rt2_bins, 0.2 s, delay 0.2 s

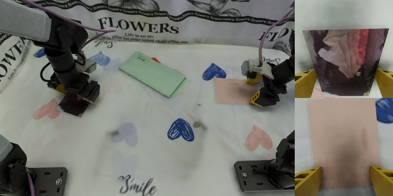R 261 -337 15, 9 41 -91, 98 -21 0, 72. L 262 224 12, -2 1 -100, -37 -93 0, 88. Camera -97 21 520, 56 -3 -83, -4 -100 1

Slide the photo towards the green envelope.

0 130 125 128 128 129 123 61 128 128 128 128 128 128 32
